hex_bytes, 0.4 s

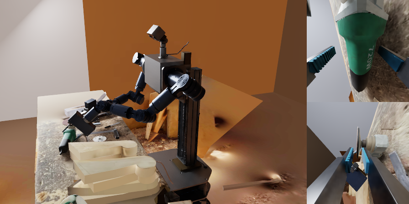R -516 770 1797, -56 7 -83, 1 100 8, 18. L -540 828 1641, -73 69 3, 69 72 7, 90. Base. Camera 886, 0 34 94, 100 0 0

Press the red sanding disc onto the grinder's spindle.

81180365280A8027FDD087EB7B85E78027F380D06D800800800
